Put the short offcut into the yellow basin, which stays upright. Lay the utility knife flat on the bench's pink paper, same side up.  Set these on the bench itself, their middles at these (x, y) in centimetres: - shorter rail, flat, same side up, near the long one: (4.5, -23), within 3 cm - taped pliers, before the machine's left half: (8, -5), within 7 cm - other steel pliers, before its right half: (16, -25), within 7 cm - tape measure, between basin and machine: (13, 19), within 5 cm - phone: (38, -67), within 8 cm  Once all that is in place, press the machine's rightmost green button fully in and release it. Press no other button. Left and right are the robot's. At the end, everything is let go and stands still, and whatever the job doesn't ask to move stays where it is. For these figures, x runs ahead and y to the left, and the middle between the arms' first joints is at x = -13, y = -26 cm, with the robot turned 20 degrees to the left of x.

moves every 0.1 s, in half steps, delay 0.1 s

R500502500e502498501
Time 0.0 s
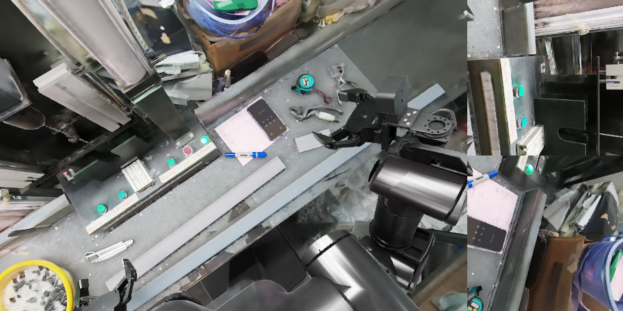C579 R549628303435559548558499581108e588644216 L411660211459527587591500542107e473615092

R502508504500496496500e507494500
R504518509498490492500e516488500
R504528512496484488500e524480503
R505536515496480484500e531476502
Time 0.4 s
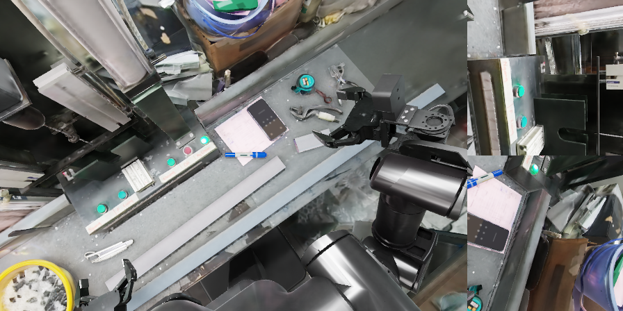C579 R550631304435562543553497585108e591641216 L411660211459527587591500542107e473615092

R507546516496476484500e534470502
R510554515494474483500e538464502
R511560513494472483500e542460504
R510566511494468483500e542454509
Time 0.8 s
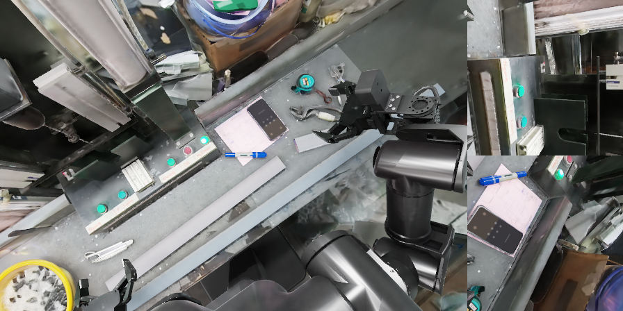C579 R551640308436571530535492593108e597635217 L411660211459527587591500542107e473615092

R513572505493468484500e542452511
R515574502492468486500e540448515
R518574497491468488500e538446518
R521574492492468490500e534446521
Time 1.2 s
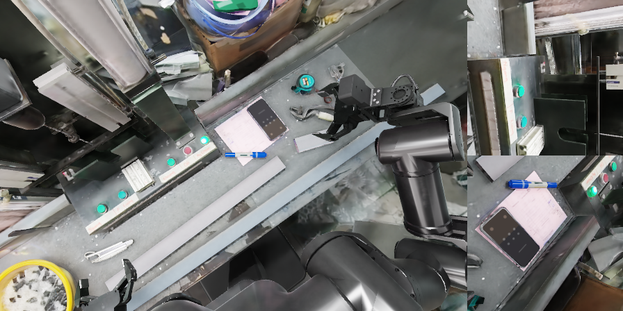C579 R553655309438578510508493599108e606624220 L411660211459527587591500542107e473615092

R524572487492470493500e532448521
R527568481491472495500e528448524
R529562478491474495500e524450526
R530556476493476496500e520454526
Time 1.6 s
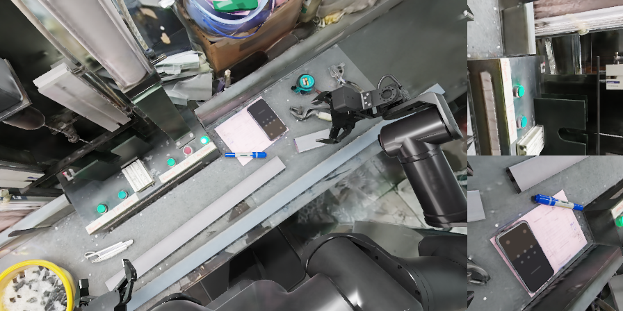C579 R557666306440580497490496599108e611615224 L411660211459527587591500542107e473615092

R530550476494480499500e515458525
R532544477496482500500e512462523
R531536479496484500500e509468524
R527528481496488500500e507472520
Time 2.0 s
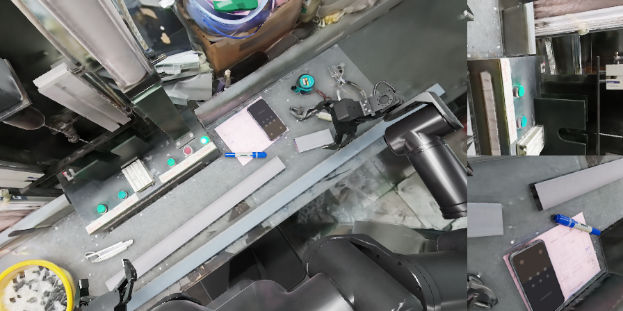C579 R563675302441579486475498597108e613608229 L411660211459527587591500542107e473615092

R523522486496492500500e504478516
R517516487497494501500e503484511
R510510492e501490505
R505506496e501496503
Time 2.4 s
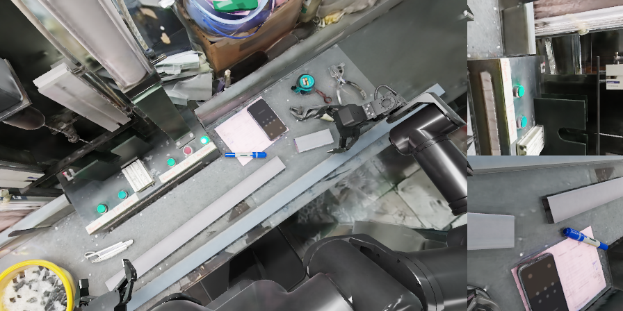C579 R566677300441579483471499596108e614605232 L411660211459527587591500542107e473615092

hold
hold
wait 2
R501512498500500500460
R500524500500500500460
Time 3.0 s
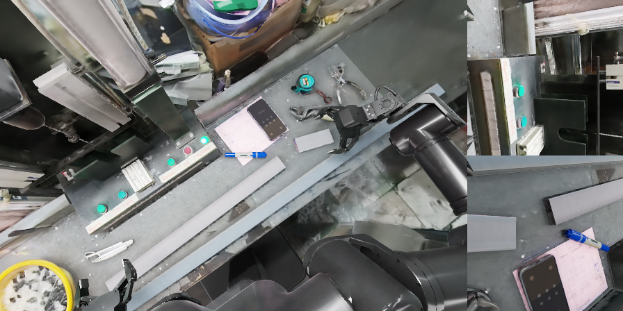C579 R566678300441579483471500596100e614605232 L411660211459527587591500542107e473615092

R500530500498500499468
R499530502500500500488
R499530502
R497528501
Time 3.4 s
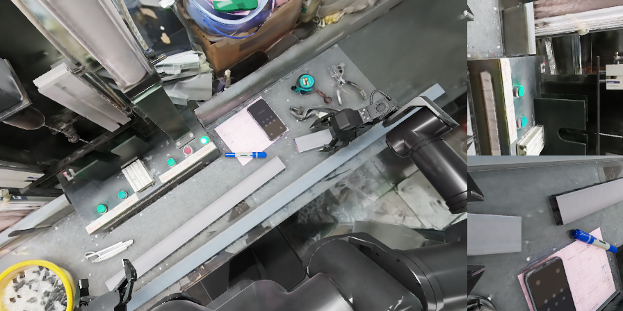C579 R566684299441578482472500596069e613606234 L411660211459527587591500542107e473615092

R497518501
R499510502
R501504503501500498460
R499500502501500498460
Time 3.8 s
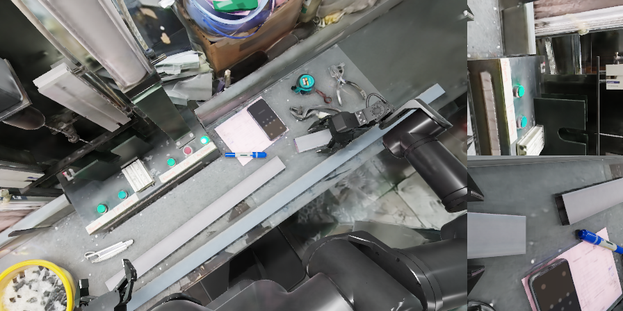C579 R566687299441579483472500596054e613607235 L411660211459527587591500542107e473615092

R499498502500500500471
R500500500500500500480
R500500500500500500480
R499498502500498500480
R499476502
R499454502
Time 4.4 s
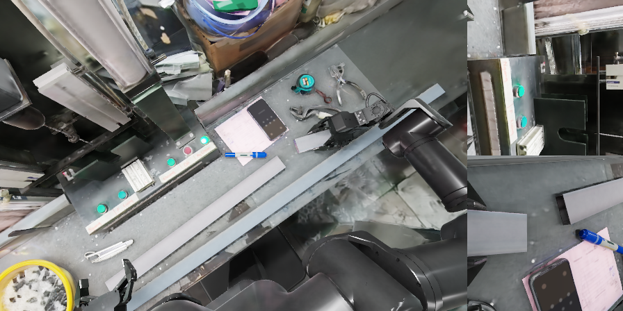C579 R566685300441579482471500596049e613606234 L411660211459527587591500542107e473615092

R478430487
R456418472500498500490
R432420457502492501490
R420428450502490501490
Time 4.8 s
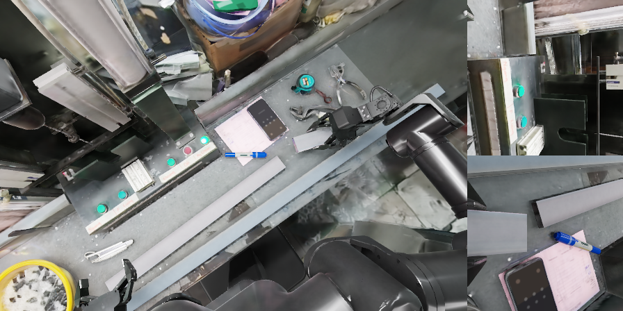C579 R558671296442579481469500595049e615602229 L411660211459527587591500542107e473615092

R415434444500490500490
R415434444500492500490
R415434444500492500490
R413434446500490500490
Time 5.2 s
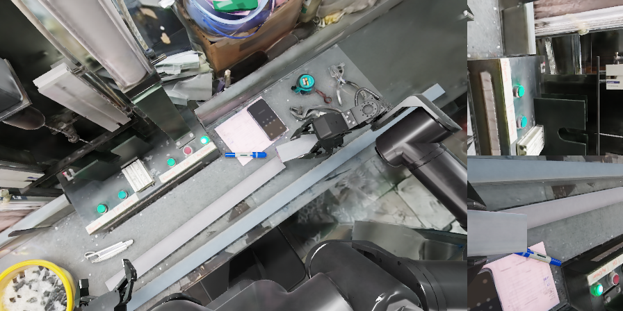C579 R541658285443579478464500593049e616600225 L411660211459527587591500542107e473615092

R412434445502490501490
R411434447502490501490
R421440453502490501490
R430446461502492501490
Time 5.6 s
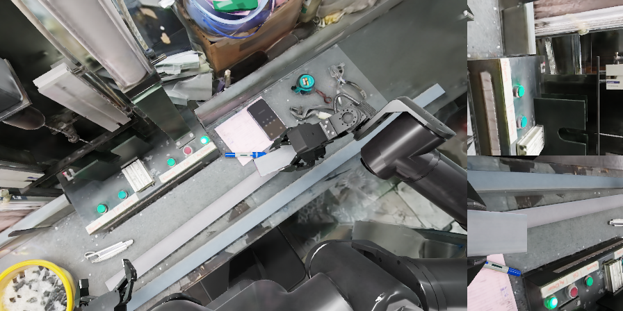C579 R524645274444579474459501591049e616598228 L411660211459527587591500542107e473615092

R459468478
R485486494
hold
hold
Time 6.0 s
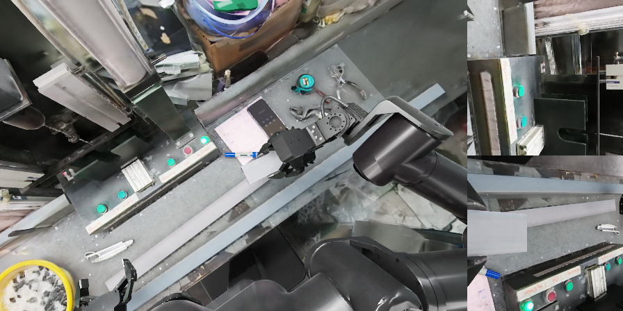C579 R519641271444579473457500590049e616598232 L411660211459527587591500542107e473615092

hold
L502502501500502500500e494500499
L509506505497512501500e477500491
L517514510493524500500e451500485
L522520513489534503500e426500479
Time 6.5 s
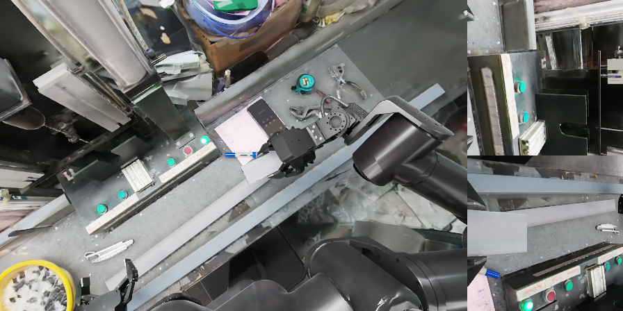C579 R519641271444579473457500590049e616598232 L414661212467529590594501535107e467615090

L527524514488542504500e406500479
L528528512485548505500e386496483
L527530509481554508500e371492490
L525528505479558508500e359486502
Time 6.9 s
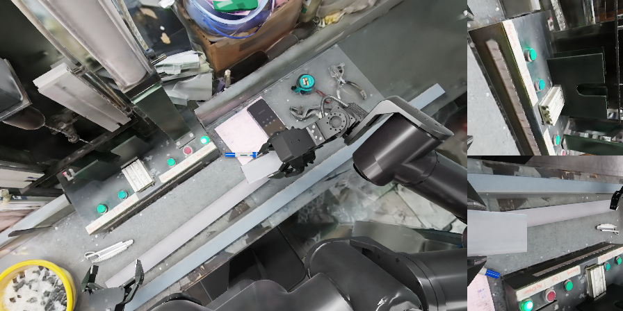C579 R519641271444579474457500590049e616598232 L421668215502540592600505496107e443613088

L520524502478560510500e354480515
L515518502477560512500e353472528
L509514501477560512500e355466544
L504508500477558512500e362462555
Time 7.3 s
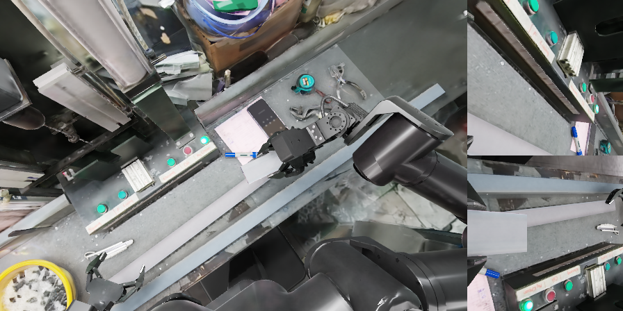C579 R519641271444579474457500590049e616598232 L425671215533554578590507458107e418608093

L498502499476552513500e376458563
L497494501478548513500e392454568
L496490502481544512500e409456571
L495490504482536510500e425460567
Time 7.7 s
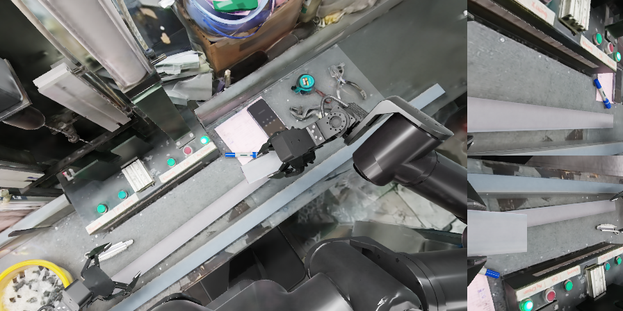C579 R519641271444579474457500590049e616598232 L426671214551568553569503428107e396600104

L497490505485528510500e443466559
L497490505490522508500e462474545
L498494503494514506500e477484526
L496498502e491494511
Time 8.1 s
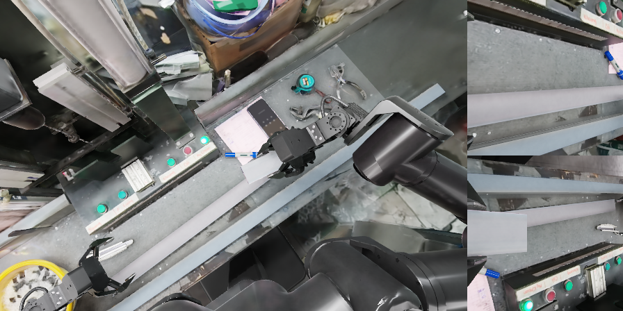C579 R519641271444579474457500590049e616598232 L426670215555574539557501418107e387595113

hold
hold
hold
hold
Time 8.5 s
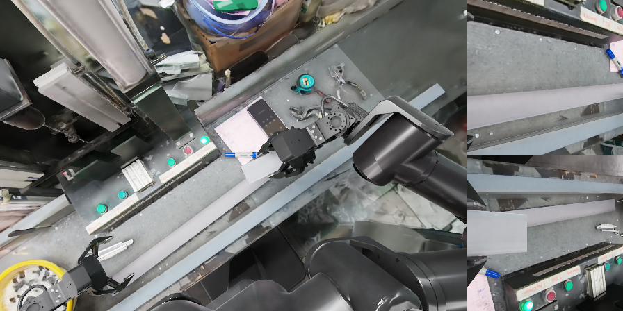C579 R519641271444579474457500590049e616598233 L426670215555574538557501418107e386594115

R497500501e500498504
R487500502502496501490e499492518
R470498503502494504490e496486535
R456498504501492505490e491480553
R443500501500490504490e485474568
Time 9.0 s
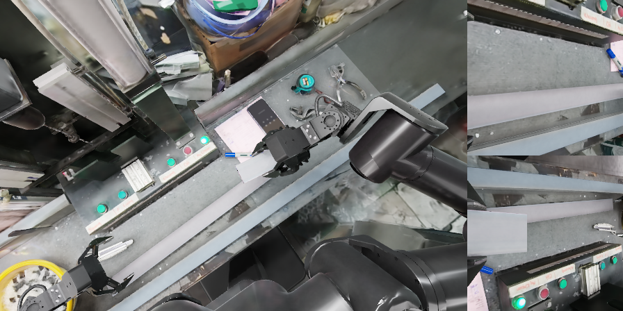C579 R513640272443578473454497589049e614595239 L426670215555575538557500418107e386594115

R431500498499490506490e477468582
R421500492499490506490e467462590
R411502484499488506490e455460599
R404506477497488505490e440458604
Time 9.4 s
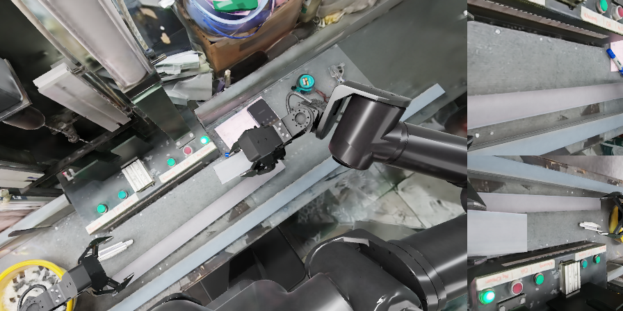C579 R497639271441574470449494586049e607589256 L426670215555575538557500418107e386594115

R400510468494488506490e427458606
R398514460495490504490e413462602
R398520448495492501490e400464597
R401522443496494500490e388462589
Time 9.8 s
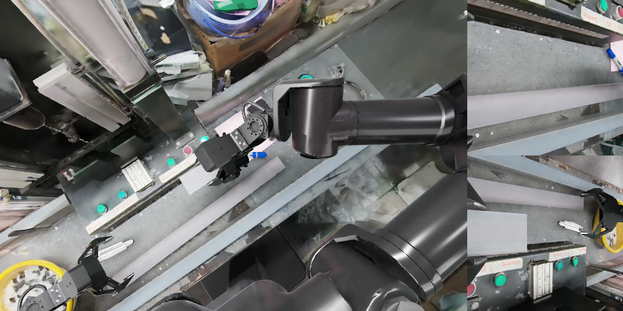C579 R475642264440571464444495583049e591581276 L426670215555575538557500418107e386594115

R405526436495494497490e378466579
R413534432496496495490e371472567
R421540425497496493490e369480552
R432544422498498492490e369486540
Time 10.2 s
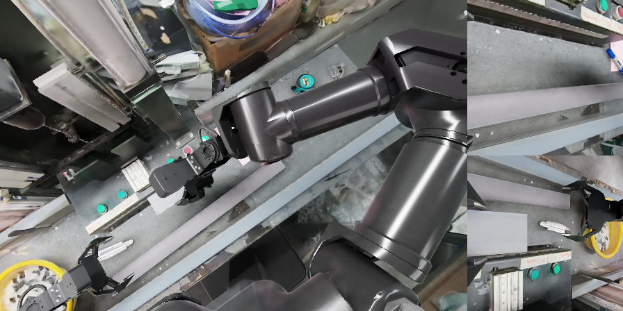C579 R457647251442571461443498582049e567575289 L426670215555575538557500418107e386594115

R441544423501498491490e372490526
R452544425503498490490e377492515
R460544430503500490490e388496505
R471540436502500492490e401500499
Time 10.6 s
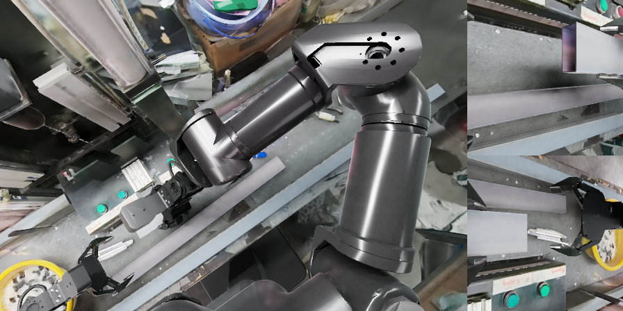C579 R445656234446576463443500582049e541573293 L426670215555575538557500418107e386594115

R479536445504500493490e418502493
R485530456504500493490e432502492
R490524466e451504492
R495516481e473504495
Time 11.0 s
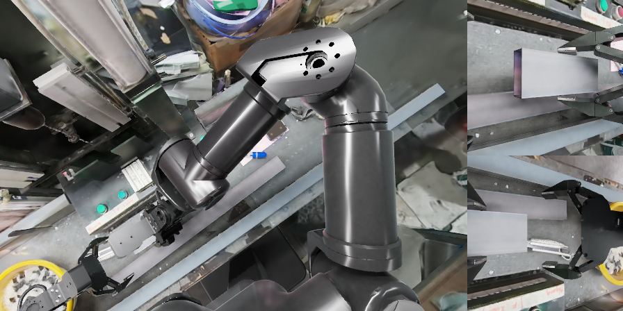C579 R442661227449578465443499582049e529572293 L426670215555575538557500418107e386594115

R500508493e489502498
hold
hold
hold
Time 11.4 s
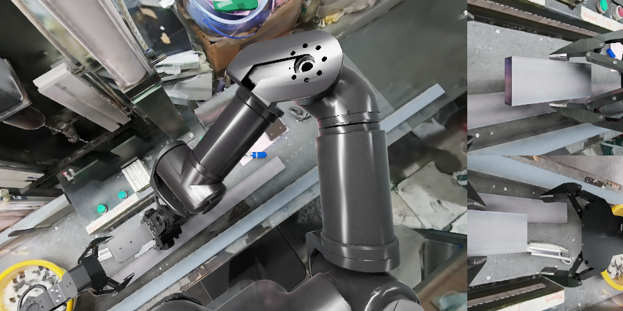C579 R442662226449578465443500582049e527573292 L426670215555575538557500418107e386594115

hold
L515488509500500500465
L529476517500500500465
L544464528503502499471
L546460532502500501490
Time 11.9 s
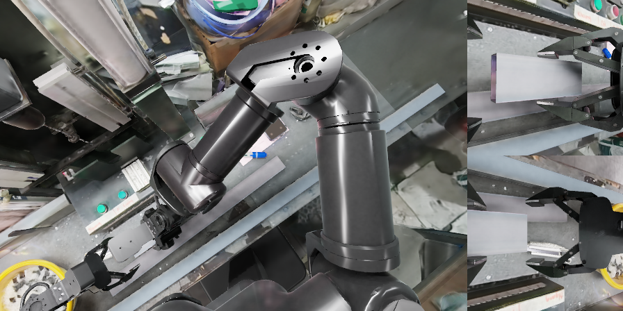C579 R442662226449578465443500582049e527573292 L431666217555574538557499418073e383592119

L535470523
L521480515
L508490507502502501460
L502494504502502501460
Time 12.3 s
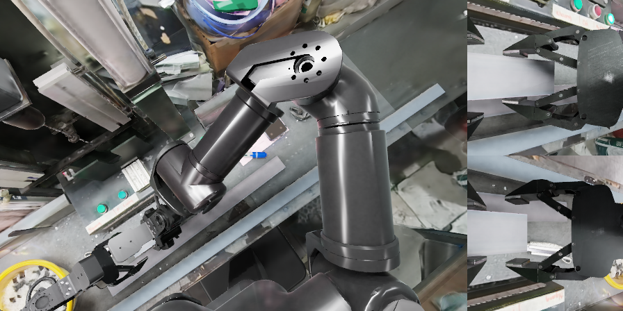C579 R442662226449578465443500582049e527573292 L436662221555575538557500418062e380588124

L501498503502500501467
L502498501501500498480
L502498501501500498480
L502498501501500498480
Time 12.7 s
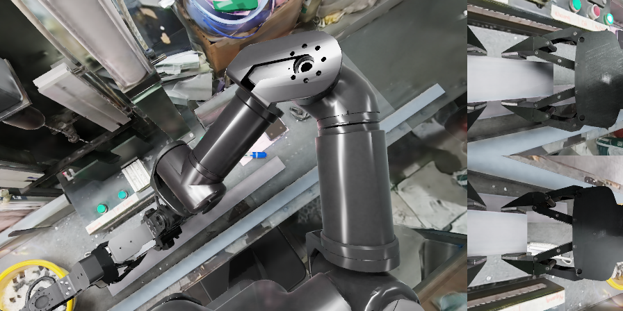C579 R442662226449579465443500582049e527573292 L435662221555574538557500418050e380588125

hold
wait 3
R499500502501500498522
R499500502501500498522
R500500500500500500518
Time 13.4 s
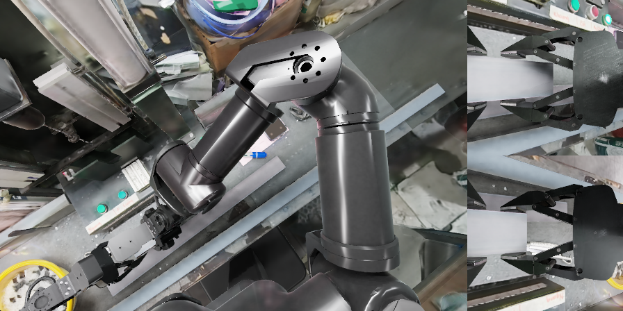C579 R442662226449579465443500582065e526573292 L436661221556574538557500418050e380588124

R501500498500500500505
hold
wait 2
R513490505
R524482514
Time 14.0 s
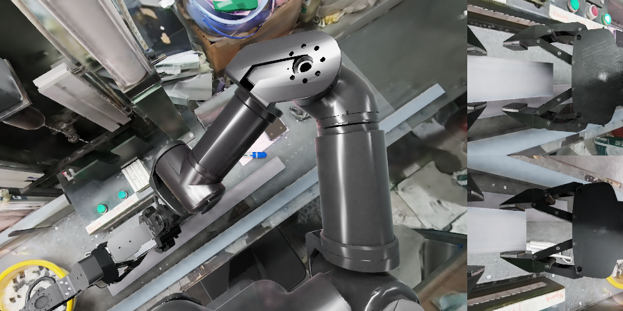C579 R444661226449579465443500582069e530571292 L436661221555574538557500418050e380588124

R540466531
R553456541
R553454543
R548458540
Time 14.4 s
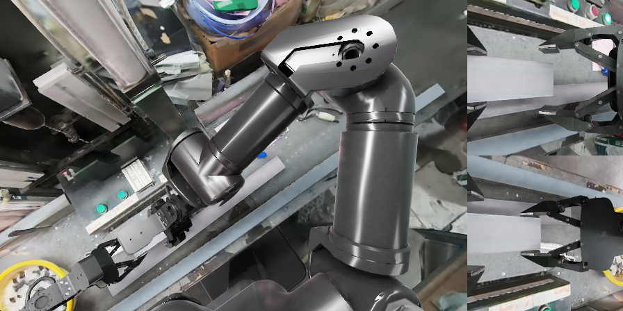C579 R452654232450579464443501582069e540567293 L436661221555574538557500418050e380588124

R526476523
R506492510
hold
hold
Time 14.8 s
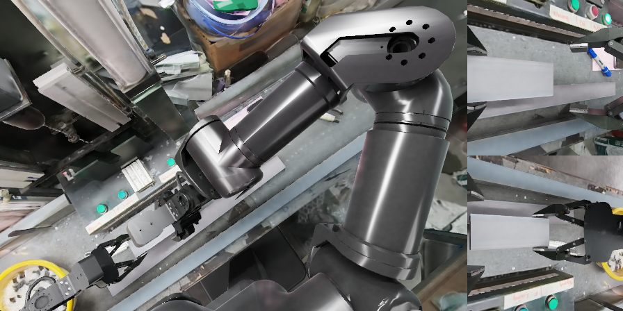C579 R456651235449579465443500582069e548565292 L436662221555574538557500418050e381589122

L488490493
L476482486
L455464478
L441452470
L439450473
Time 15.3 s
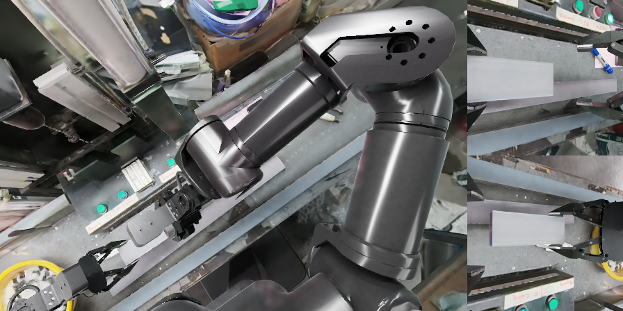C579 R456651235449579465443500582069e548565292 L427655214556574537556498417050e389596112

L443454475
L466474487
L487490499
hold
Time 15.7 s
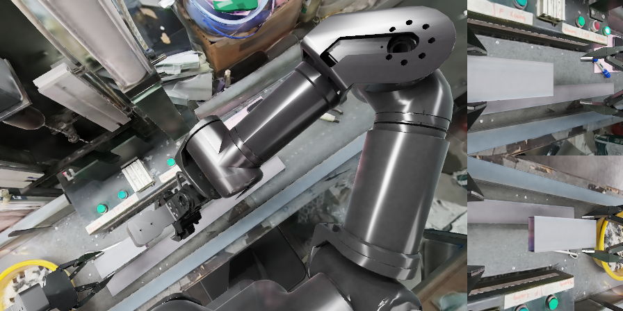C579 R456651235449579465443500582069e548565292 L421650212555574538557499418050e396600105

hold
L476504502503490499490e511502490
L406518497503460495490e537506466
L315538466503422490490e572506438
L246552402500396493490e600494422
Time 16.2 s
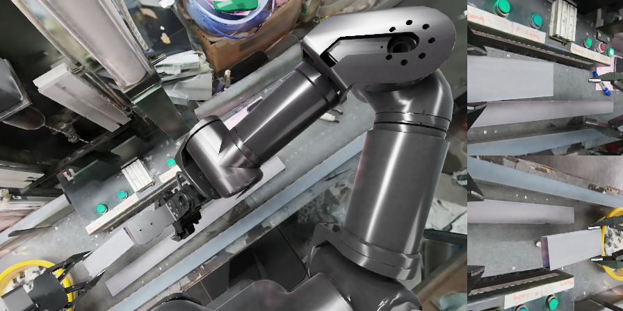C579 R456651235449579465443500582069e548565292 L403653210546571554577499436050e402600100

L229554329494390499490e609476423
L342532375493436503490e565478457
L381518371493448508490e554474467
L406506388496458507490e545476476
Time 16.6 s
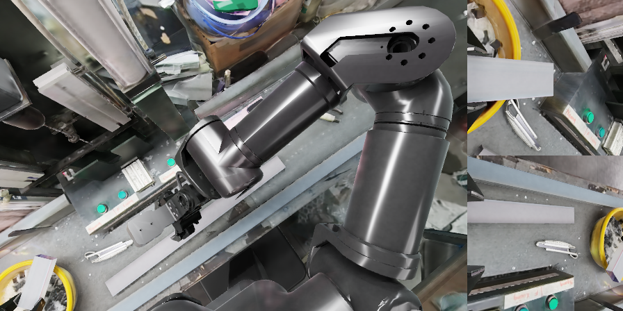C579 R456651235449579465443500582069e548565292 L365660185511573568599499485050e417598089

L436508415493472503490e530486485
L489498484
hold
hold
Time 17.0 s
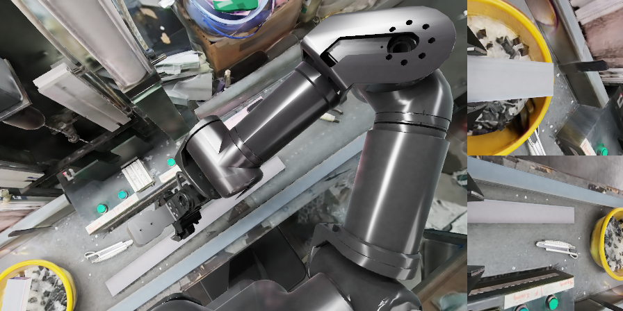C579 R456651235449579465443500582069e548565292 L357662174502575567600500497050e421596087

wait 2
L499530502
L499560502
L503578499
L503552499
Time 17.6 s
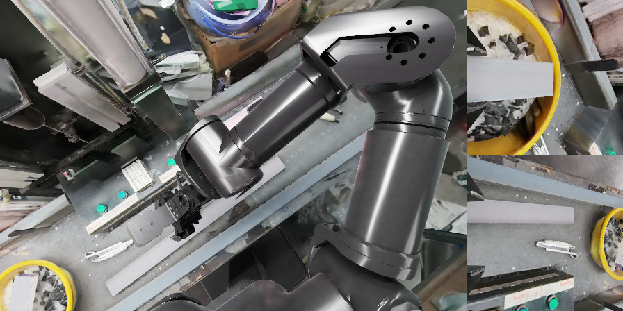C579 R456651235449579465443500582069e548565292 L357672174502575566600500497050e420597088

L502524501
L498508503
L499504502502500501520
L499502502502500501520
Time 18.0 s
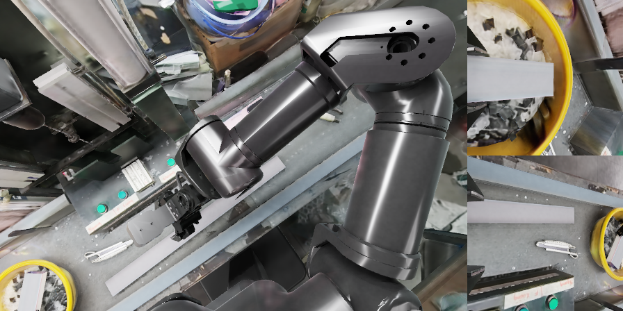C579 R456651235449579465443500582069e548565292 L357674174502575567600500497051e419598088

L497502501500498500517
L498502499500498500505
hold
hold
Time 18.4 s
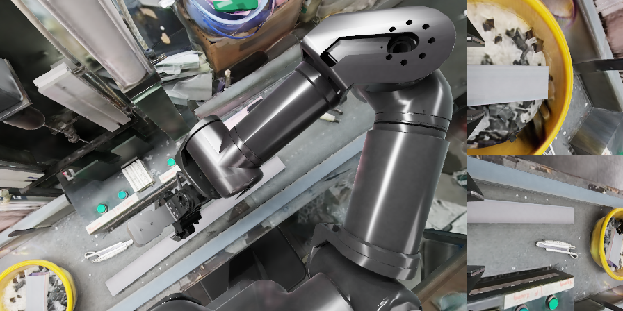C579 R456651235449579465443500582069e548565292 L357674174502574567600500497068e419598088

hold
L500482500
L500462500
L504432505
L511414509497500501500
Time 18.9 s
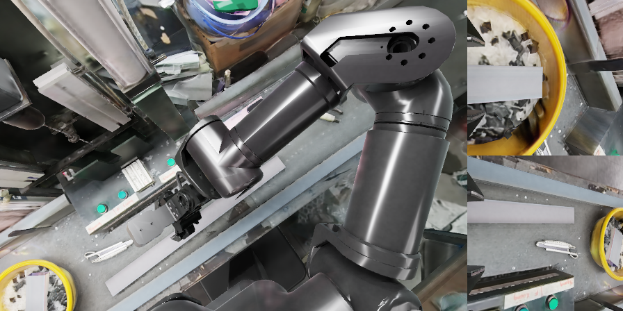C579 R456651235449579465443500582069e548565292 L357667175502574567600499498068e420597087

L535416528492500502515
L558428544489500503515
L571436552489502503511
L571438552489502503500
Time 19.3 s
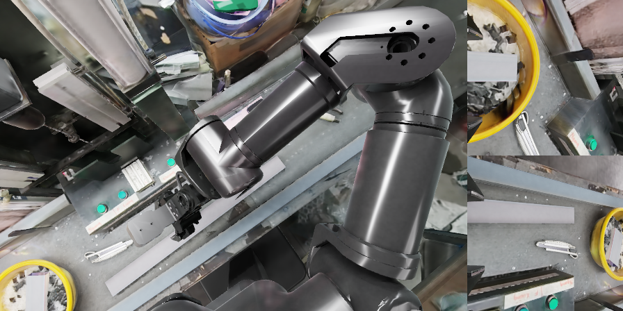C579 R456651235449579465443500582069e548565292 L369651183501579561600499500083e420593087

L572438555487502502500
L570436558489502503500
L560442552490502506500
L548448545491502507500
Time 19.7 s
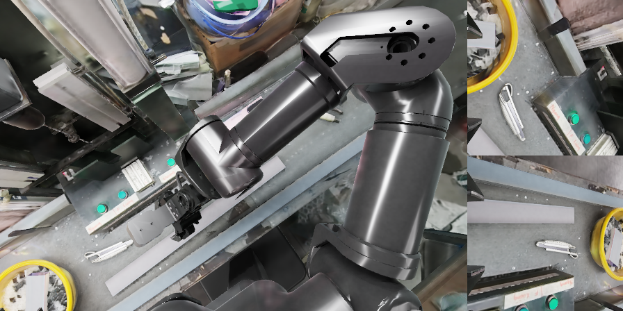C579 R456651235449579465443500582069e548565292 L382642192501584554600498501083e414594090

L521468527497502505500
L500484512
L497498501e498490499
Le498490499
